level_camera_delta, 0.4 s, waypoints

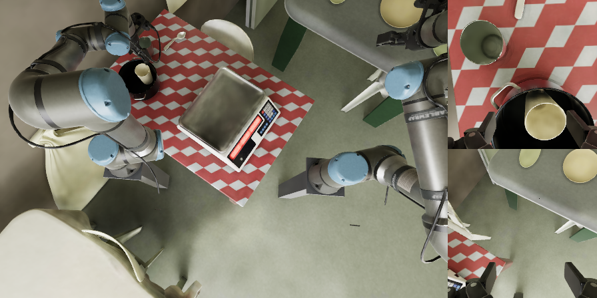R 542 693 527, 4 89 45, 100 0 -9, 87. L -364 985 672, 0 100 0, 82 0 -57, 88. Camera 1112, 1 97 25, 100 -1 0

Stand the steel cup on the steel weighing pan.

L491519619
